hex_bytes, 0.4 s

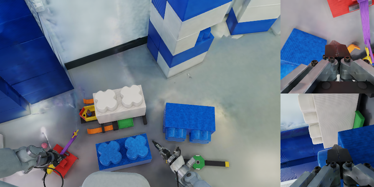R 103 1398 305, -68 13 72, 3 99 -14, 0. L -376 1376 214, 33 93 17, -60 7 80, 0. Camera 1570, 2 92 40, 100 -2 0

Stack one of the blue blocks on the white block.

7DB9F777B7DF81E822FFF6C973B90695175096AFFF
